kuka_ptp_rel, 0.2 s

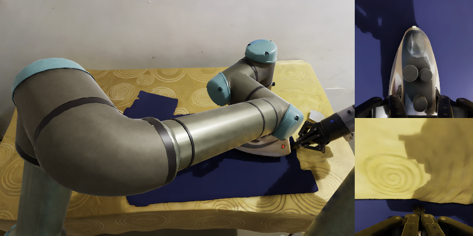R joints 53 -64 110 -103 -58 -140, 501 -332 17, -6 70 -71, -100 -8 1, 2. L joints 38 -57 81 -118 -94 48, 527 -177 95, -1 -9 -100, 99 -15 1, 44. Camera 15 10 775, 63 8 -77, 4 -100 -7

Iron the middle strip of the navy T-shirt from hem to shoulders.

R: GRIP(1.3)
L: PTP_REL {A1 0.53, A2 -1.00, A3 1.74, A4 -0.67, A5 -0.03, A6 0.53}
L: GRIP(4.0)
